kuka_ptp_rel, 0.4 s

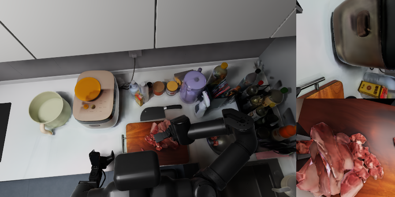R joints 82 -126 -53 -140 -30 62 34, 289 -206 138, 0 0 -100, 96 27 0, 22. L joints 58 9 3 -142 4 27 -3, 256 229 110, 81 -12 -57, -15 -99 -1, 107. Camera 65 -45 1342, 38 -3 -93, -10 -99 -1

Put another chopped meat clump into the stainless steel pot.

R: PTP_REL {A1 -1.40, A2 10.73, A3 1.28, A4 -0.44, A5 -1.37, A6 1.44, A7 -0.88}
R: GRIP(20.1)
